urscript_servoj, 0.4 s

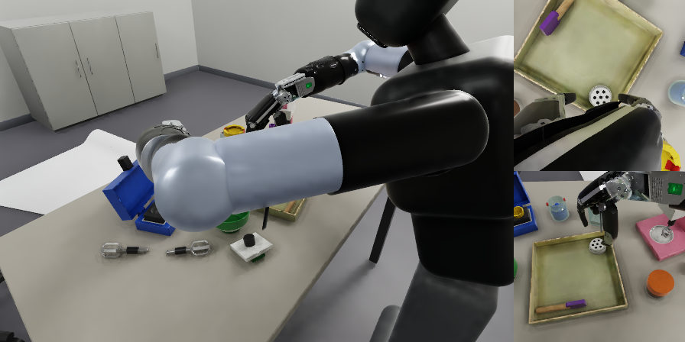R joints -102 -42 84 -83 -7 21 31, 384 -8 87, -18 31 -93, 75 66 7, 55, tips 1 8 146, -9 79 135, -10 40 76, -28 43 76, -45 48 72. L joints -79 67 -65 -79 -9 1 -31, 429 240 102, 5 -12 -99, 86 -49 11, 33, tips -21 16 141, -11 64 127, 0 49 79, 16 48 69, 34 54 70. Camera -32 591 496, 49 -67 -56, -81 -59 0
servoj([-1.7777, -0.7381, 1.4627, -1.4425, -0.1225, 0.3738, 0.5357]) # right
rq_move(111) # right
set_thumb([0.001, 0.008, 0.146]) # right
set_index([-0.009, 0.079, 0.135]) # right
set_middle([-0.010, 0.040, 0.076]) # right
set_ring([-0.028, 0.043, 0.076]) # right
set_little([-0.045, 0.048, 0.072]) # right
servoj([-1.3813, 1.1649, -1.1357, -1.3791, -0.1657, 0.0204, -0.5364]) # left
rq_move(166) # left
set_thumb([-0.021, 0.016, 0.141]) # left
set_index([-0.011, 0.064, 0.127]) # left
set_middle([0.000, 0.049, 0.079]) # left
set_ring([0.016, 0.048, 0.069]) # left
set_little([0.034, 0.054, 0.070]) # left

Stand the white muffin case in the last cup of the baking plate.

servoj([-1.8649, -0.5946, 1.6748, -1.3800, 0.1024, 0.4327, 0.5749]) # right
rq_move(95) # right
servoj([-1.3851, 1.0753, -1.1809, -1.1026, -0.2113, -0.0299, -0.5734]) # left
rq_move(255) # left
